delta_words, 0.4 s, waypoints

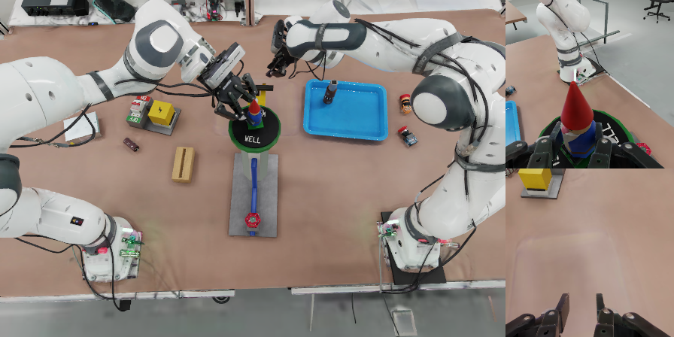R 51 942 764, -53 84 7, 13 0 99, 30. L -9 713 432, 68 58 -45, -55 1 -83, 34. Camera 1120, -2 93 37, 100 2 0

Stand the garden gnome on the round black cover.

R right 1 open 1 L right 2 down 8 near 2 tipnear 1 ccw 1 close 34
